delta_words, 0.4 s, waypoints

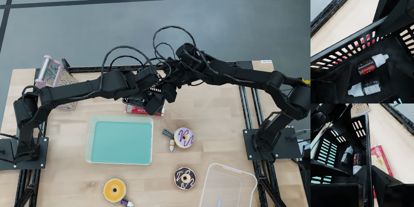R 10 806 376, -79 61 -2, 27 38 89, 6. L -35 826 350, 31 90 30, 68 0 -73, 50. Camera 949, 0 94 35, 100 0 0

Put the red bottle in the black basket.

R away 1 tipaway 0 close 6 L left 7 up 27 away 1 tipaway 0 close 1
